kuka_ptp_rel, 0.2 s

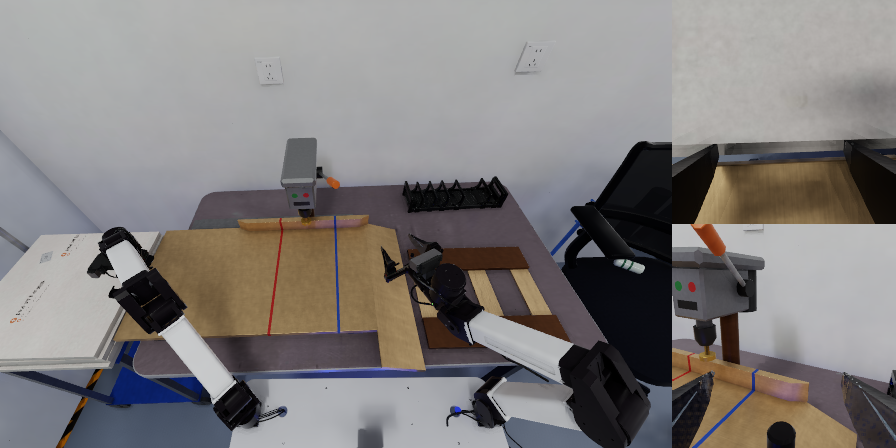R joints 33 71 33 40 6 -2, 350 -93 253, 89 46 2, 46 -89 1, 87. L joints 46 136 126 -61 -17 -42, 337 722 74, -2 42 -91, 100 2 -2, 87. Camera -119 55 863, 67 2 -75, 0 -100 -3

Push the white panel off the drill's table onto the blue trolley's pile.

R: PTP_REL {A1 -0.06, A2 -0.25, A3 0.15, A4 -0.76, A5 -0.03, A6 0.16}
R: GRIP(87.5)
L: PTP_REL {A1 -0.01, A2 -0.02, A3 0.07, A4 -0.09, A5 0.00, A6 -0.01}
L: GRIP(87.8)
